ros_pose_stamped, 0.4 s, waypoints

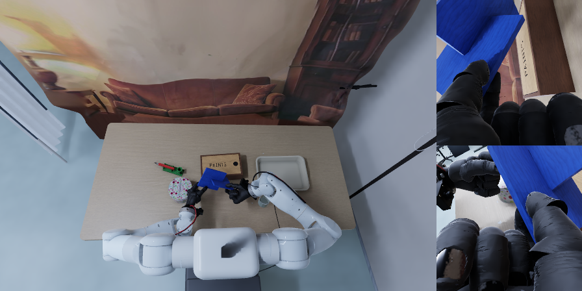R 354 -31 168, 74 62 -28, 62 -46 63, 7, tips 15 -139 183, 9 -156 184, -6 -135 119, 4 -134 105, 26 -135 103. L 368 79 170, 53 -73 42, 81 28 -52, 6, tips 25 143 185, 23 161 180, -2 143 106, 14 142 90, 39 133 86. Camera -103 27 1410, 50 -2 -87, -4 -100 0
right_pose: {position: {x: 0.3538, y: -0.0307, z: 0.1681}, orientation: {x: 0.608, y: 0.519, z: 0.600, w: 0.006}}
right_gripper: {position: 0.0065}
right_thumb: {thumb_x: 0.0149, thumb_y: -0.1394, thumb_z: 0.1829}
right_index: {index_x: 0.0092, index_y: -0.1559, index_z: 0.1844}
right_middle: {middle_x: -0.0055, middle_y: -0.1355, middle_z: 0.1188}
right_ring: {ring_x: 0.0041, ring_y: -0.1345, ring_z: 0.1049}
right_little: {little_x: 0.0256, little_y: -0.1352, little_z: 0.1027}
left_pose: {position: {x: 0.3678, y: 0.0792, z: 0.1703}, orientation: {x: 0.088, y: 0.529, z: -0.592, w: 0.602}}
left_gripper: {position: 0.0058}
left_thumb: {thumb_x: 0.0247, thumb_y: 0.1435, thumb_z: 0.1848}
left_index: {index_x: 0.0228, index_y: 0.1606, index_z: 0.1803}
left_middle: {middle_x: -0.0015, middle_y: 0.1426, middle_z: 0.1059}
left_ring: {ring_x: 0.0141, ring_y: 0.1424, ring_z: 0.0900}
left_little: {little_x: 0.0394, little_y: 0.1332, little_z: 0.0859}

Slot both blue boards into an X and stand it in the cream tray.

right_pose: {position: {x: 0.3546, y: -0.0195, z: 0.1755}, orientation: {x: 0.606, y: 0.519, z: 0.602, w: 0.006}}
right_gripper: {position: 0.0000}
right_thumb: {thumb_x: 0.0147, thumb_y: -0.1395, thumb_z: 0.1830}
right_index: {index_x: 0.0091, index_y: -0.1560, index_z: 0.1845}
right_middle: {middle_x: -0.0056, middle_y: -0.1355, middle_z: 0.1187}
left_pose: {position: {x: 0.3667, y: 0.0688, z: 0.1636}, orientation: {x: 0.087, y: 0.529, z: -0.592, w: 0.602}}
left_gripper: {position: 0.0000}
left_thumb: {thumb_x: 0.0243, thumb_y: 0.1436, thumb_z: 0.1849}
left_index: {index_x: 0.0227, index_y: 0.1610, index_z: 0.1806}
